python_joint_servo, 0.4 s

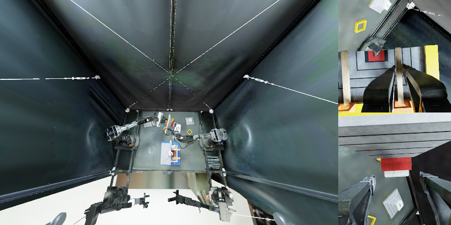R joints 6 2 6 -52 72 26, 120 -45 262, 73 28 -63, 68 -24 69, 63. L joints 30 -10 23 -46 21 -75, 180 19 282, 17 -87 -47, 68 -24 69, 8. Camera -180 15 1234, 43 -1 -90, 1 -100 1
right.servo_j([0.098, 0.036, 0.111, -0.914, 1.265, 0.454])
right.gripper.move(0.063)
left.servo_j([0.527, -0.167, 0.397, -0.806, 0.370, -1.315])
left.gripper.move(0.008)

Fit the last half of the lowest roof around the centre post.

right.servo_j([0.049, 0.057, 0.134, -0.928, 1.199, 0.466])
right.gripper.move(0.064)
left.gripper.move(0.000)
